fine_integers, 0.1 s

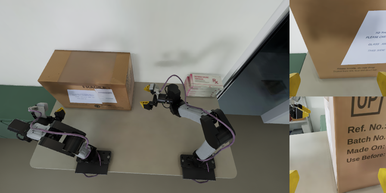R 320 26 222, 18 97 -13, 98 -19 -2, 94. L 220 547 199, 96 -4 -29, -4 -100 1, 93. Camera -128 6 938, 53 2 -85, 4 -100 1
31954,2575,22185,-14543,-11819,-12613,9350,22047,54696,19922,25021,-359,18507,9341

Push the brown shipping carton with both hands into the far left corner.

31492,2434,22484,-14358,-11978,-12517,9419,21923,54987,20719,25048,-470,18655,9412
